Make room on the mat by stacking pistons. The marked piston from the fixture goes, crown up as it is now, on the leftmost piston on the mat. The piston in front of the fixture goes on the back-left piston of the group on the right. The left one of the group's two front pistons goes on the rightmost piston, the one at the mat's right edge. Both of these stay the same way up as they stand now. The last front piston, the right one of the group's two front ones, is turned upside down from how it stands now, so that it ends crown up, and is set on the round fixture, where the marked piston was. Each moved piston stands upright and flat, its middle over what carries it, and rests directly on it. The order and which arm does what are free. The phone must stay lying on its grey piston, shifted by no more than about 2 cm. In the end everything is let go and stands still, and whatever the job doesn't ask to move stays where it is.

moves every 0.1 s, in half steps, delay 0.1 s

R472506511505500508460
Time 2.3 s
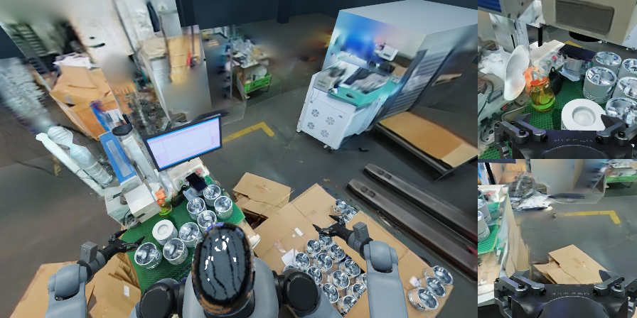C549 R594735355466561572590500543103e598702213 L370733339527559576594500466104e384701199

R445512522511498515460
R427516524513496518460e495498496
R454508515507498511474e504474495
R453514510505498510486
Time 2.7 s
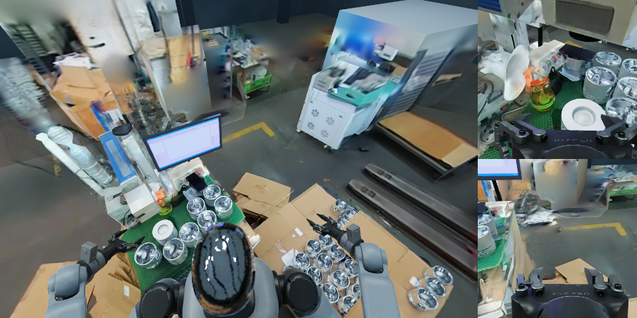C549 R585736359460552576590505544059e597705213 L370733339527559576594500466104e384701199

R441514520511498515494
R425516523512496519500e500514506
R454508515508498512500e505498504
R455510513507498511500
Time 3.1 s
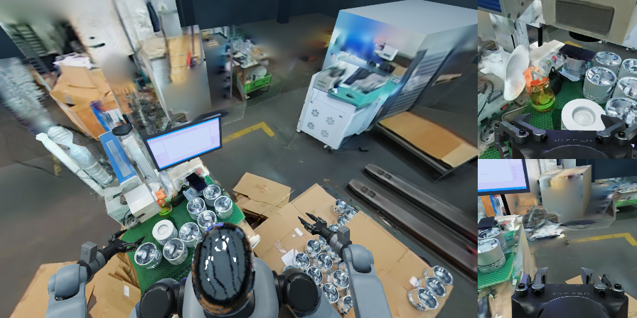C549 R573739363454542578588511546049e597706214 L370733339527559576594500466104e384701199

R442512518509498516500
R427514524512496519500
R456508515508498512500
R456510515508498512500
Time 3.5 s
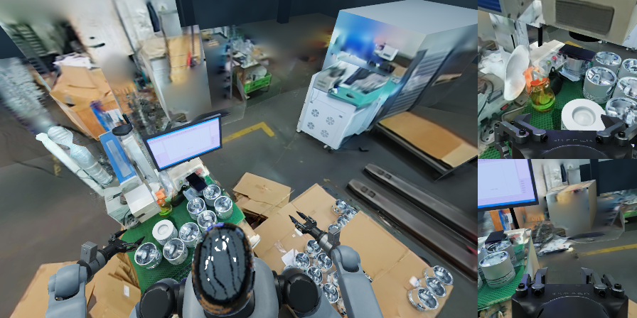C549 R562742367449532580586517548049e597710216 L370733339527559576594500466104e384701199

R443510521511498515500
R431518523511496517500
R460510515507498511500
R460510515503496508500
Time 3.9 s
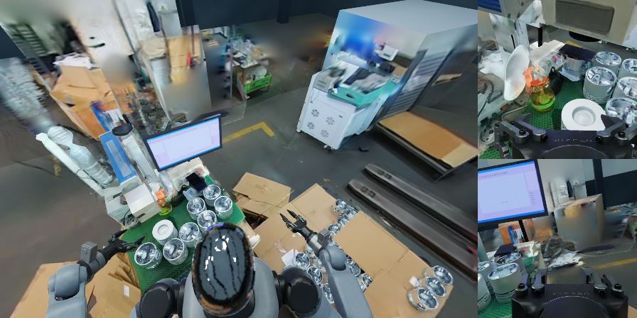C549 R551744370445521581583522551049e597716220 L370733339527559576594500466104e384701199

R445512520506496507500
R430516521505494508500
R456510513502494505500
R458508514498492499500
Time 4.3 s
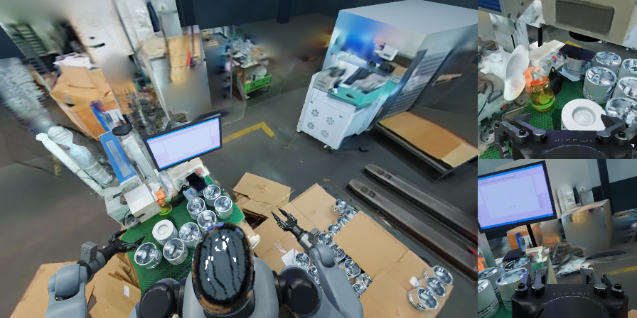C549 R540746374441516579580525554049e599721226 L370733339527559576594500466104e384701199

R444512517494488493500
R428512515494484493500
R453502510497490497500
R453504510495490496500
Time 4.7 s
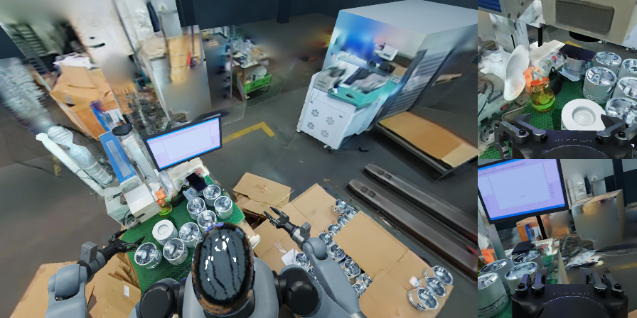C549 R531749377436521574577524559049e604724234 L370733339527559576594500466104e384701199

R439510513492486493500
R428506515493482491500
R453502510496488494500
R455502511496490494500
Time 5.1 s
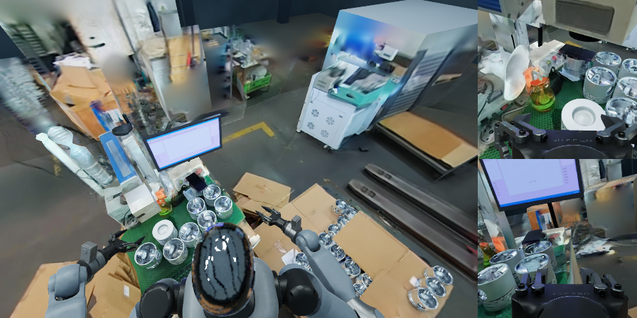C549 R518751379431528566572523566049e608726247 L370733339527559576594500466104e384701199

R439510513492486493500e510520570
R430508516492482493500
R458504514495490496500
R458504514496490494500
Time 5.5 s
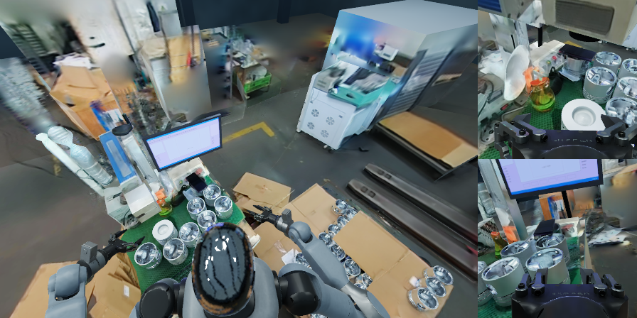C549 R507753381426535558567524570049e610729259 L370733339527559576594500466104e384701199

R443512515493486491500e508504586
R433508519493484491500e504504602
R459506512496490494500
R456504513496490494500
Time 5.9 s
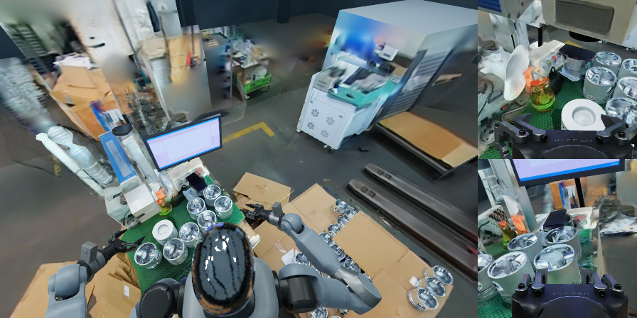C549 R496755384423542549561523576049e610731277 L370733339527559576594500466104e384701199

R441512514491486490500e484510586
R431508519493484491500e481506602
R463506514496492494500
R459506506497490492500
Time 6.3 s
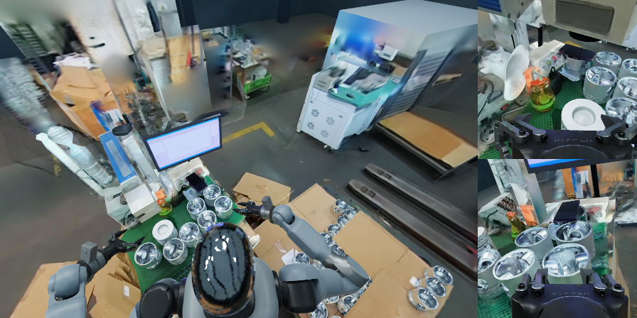C549 R484757386422548539555525580049e607732293 L370733339527559576594500466104e384701199

R441512497494484487500e496462595
R434504499496484488500
R443508493500484483500
R438508483501482481500
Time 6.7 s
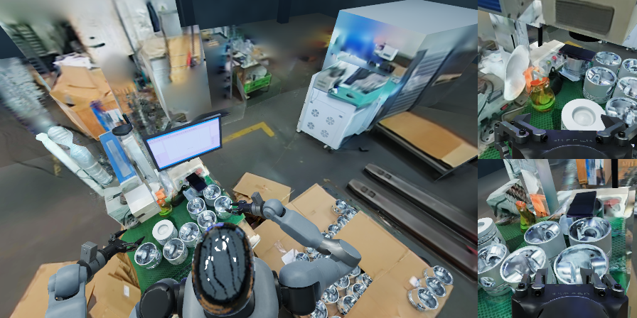C549 R472759384423557529549522584049e604725310 L370733339527559576594500466104e384701199

R441504480500480483500e483422602
R442504482500480483500e470416602
R442508484501482481500
R442506482503484482500
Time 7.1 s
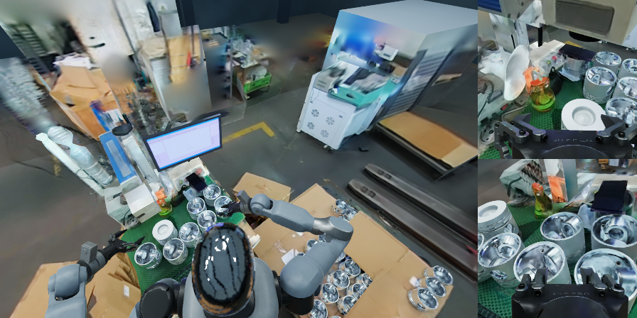C549 R461761379427566519540518590049e600711328 L370733339527559576594500466104e384701199

R443506481501482481500e439416588
R439508479501480481500e426404587
R445506488503484482500
R446508486503484482500
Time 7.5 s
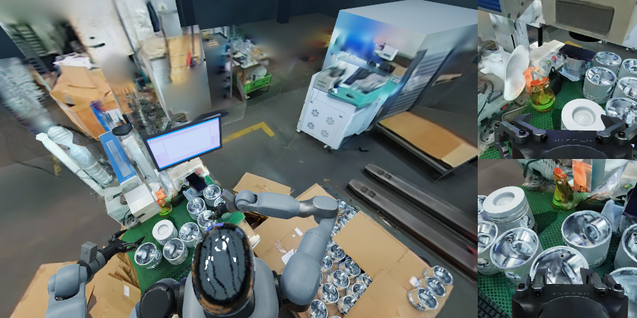C549 R448762374434574509529514595049e586695346 L370733339527559576594500466104e384701199

R442508482501482481500e405412558
R446506486500484483500e405412547
R470502499502492490500
R478504500501494492500
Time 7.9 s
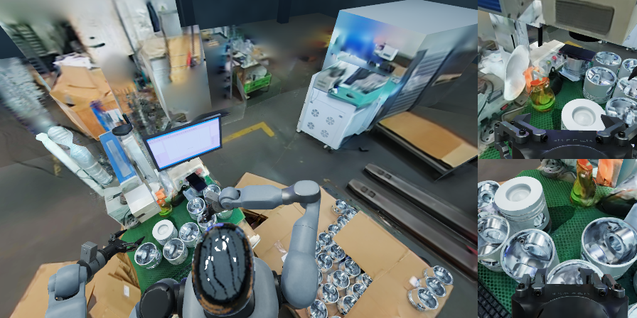C549 R436763369443582502519511598049e567680357 L370733339527559576594500466104e384701199

R475506493499492491500e448456514
R470502489501492492500e442448512
R479500499503494493500
R484502498500496496500
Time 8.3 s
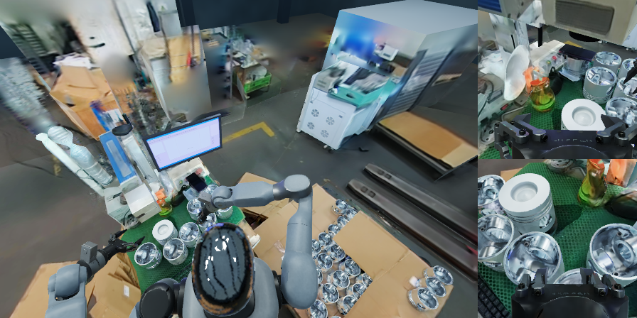C549 R431764367447585499515510598049e558673359 L370733339527559576594500466104e384701199

R487502499500496496500e465458502
R489502500e462446498
R490500503501498496500
R494502500500498496500
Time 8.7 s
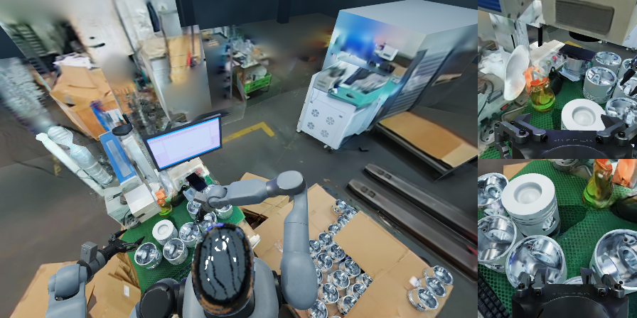C549 R428765367450586498512510599049e551665359 L370733339527559576594500466104e384701199

R493502497e469460497
R490500498501496498500e464450493
R497500503
R500500506
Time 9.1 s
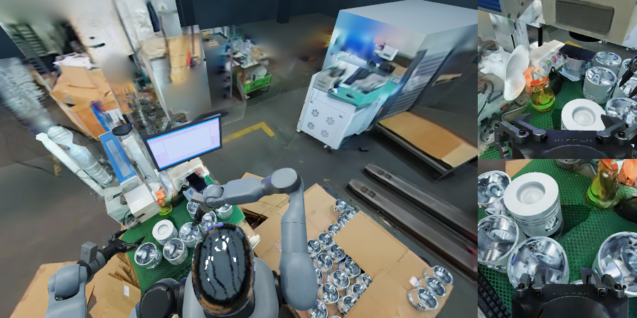C549 R427765365451587496510510599049e546660359 L370733339527559576594500466104e384701199

Re494488498
Re494488498
hold
hold
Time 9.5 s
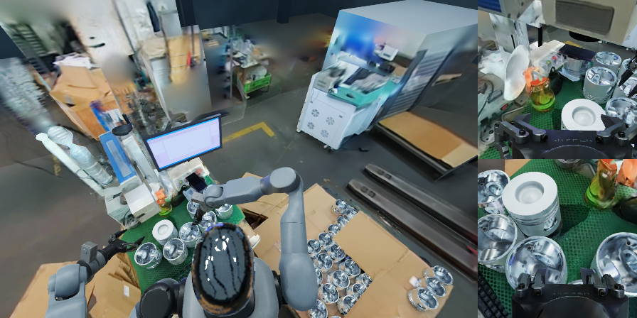C549 R427765366452587497510509599049e545658358 L370733339527559576594500466104e384701199

hold
R485522499498500499484
R475542499498500499484
R475548497500500500489
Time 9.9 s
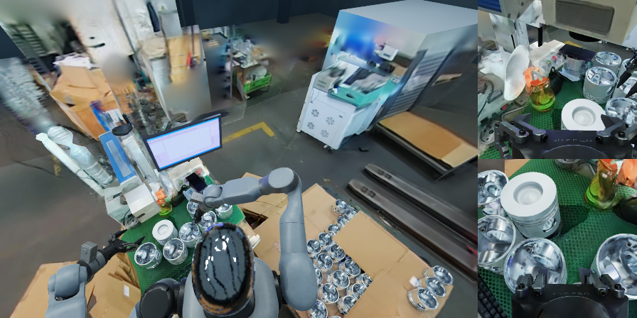C549 R425768366451587496510510599041e543659359 L370733339527559576594500466104e384701199

R489528502
R491522501
R489524502e480508501
R489526500e478508500
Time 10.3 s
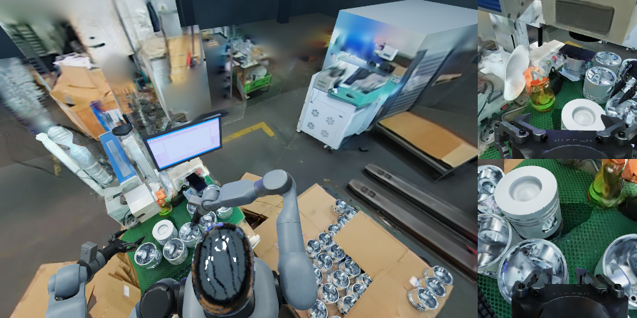C549 R421774365451587496510509599034e538664360 L370733339527559576594500466104e384701199

R493520502
R493516502
R494514500
R496512500
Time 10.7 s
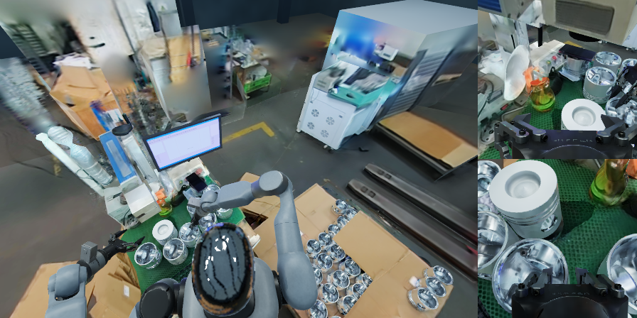C549 R420777366451587496510510599034e535665360 L370733339527559576594500466104e384701199

R496512500
R496512499
R496510499
R496508499
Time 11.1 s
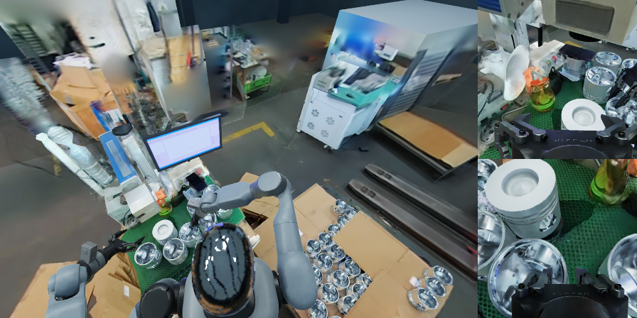C549 R419779366451587497510509599034e534667360 L370733339527559576594500466104e384701199

R497506497
R499502497
hold
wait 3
R499502497500500500466
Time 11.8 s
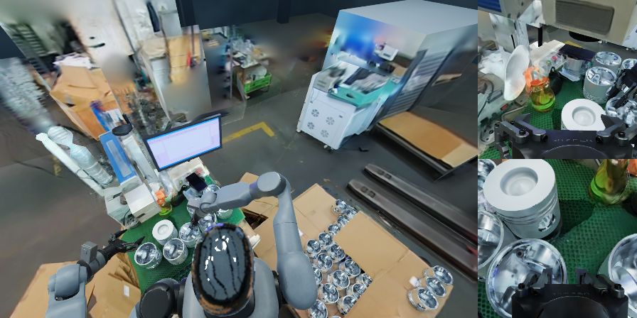C549 R419780366452587497510509599034e534667360 L370733339527559576594500466104e384701199

R499502497500500500466
R500500500500500500477
R501500498498500499489
R501500498498500499489
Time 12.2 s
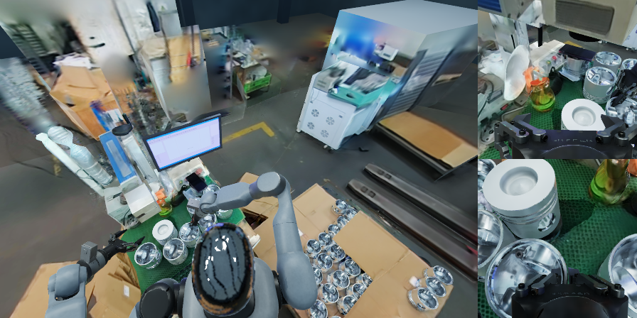C549 R419780366452587497510509599011e534667360 L370733339527559576594500466104e384701199

R501500498498500499489
hold
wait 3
R496476499
R492452499
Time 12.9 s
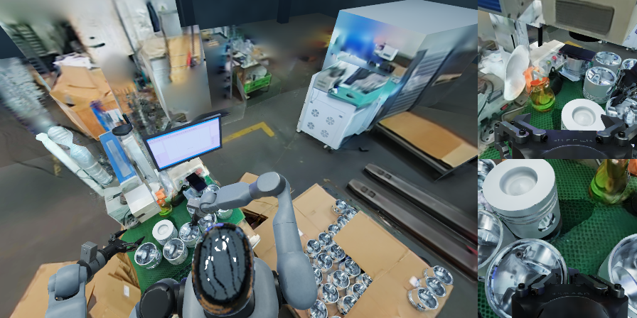C549 R420780366453588496511510599012e534666360 L370733339527559576594500466104e384701199

R484414503
R476382506503500508490
R477412509503500508490
R485462505
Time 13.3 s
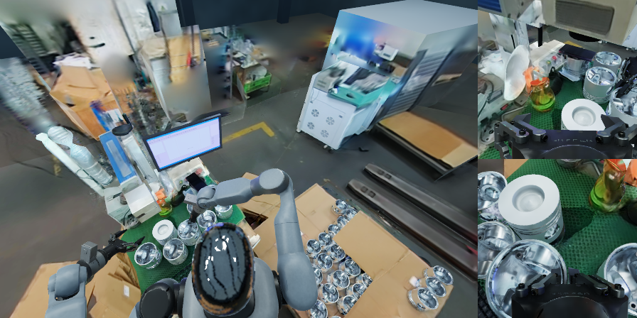C549 R418765366453588497510509599012e535660359 L370733339527559576594500466104e384701199

R494490500
R491488501
R489484502
R490484505
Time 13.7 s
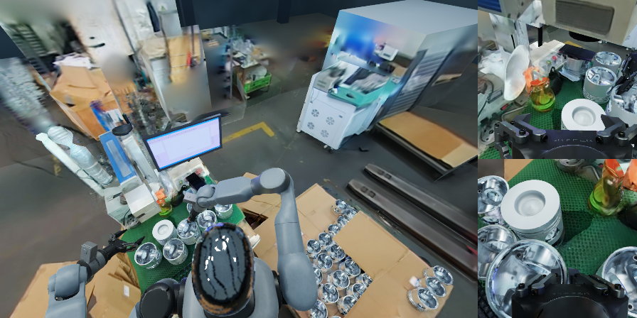C549 R419766365453588496510510599012e536658358 L370733339527559576594500466104e384701199

R490484503
R490486503
R492442510502504505490
R495398518502510507490
R512394537503516508490
R533420549504520506490
R551462551502520501490e542452480
